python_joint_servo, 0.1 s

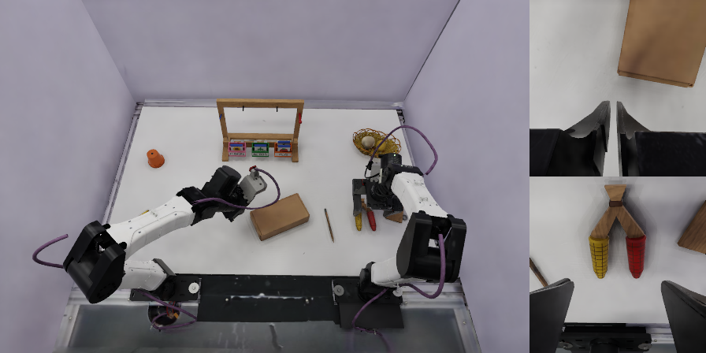R joints -9 85 53 -49 -1 -9, 240 -340 71, 16 -1 -99, -3 -100 0, 90. L joints -43 76 46 -22 8 12, 230 83 101, 36 -50 -79, -83 -56 -2, 10. Camera -149 10 974, 50 0 -87, 1 -100 1
right.servo_j([-0.157, 1.477, 0.932, -0.856, -0.022, -0.148])
right.gripper.move(0.090)
left.servo_j([-0.745, 1.326, 0.797, -0.379, 0.134, 0.210])
left.gripper.move(0.010)

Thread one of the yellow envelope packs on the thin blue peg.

right.gripper.move(0.091)
left.servo_j([-0.619, 1.274, 0.771, -0.497, 0.132, 0.196])
left.gripper.move(0.023)
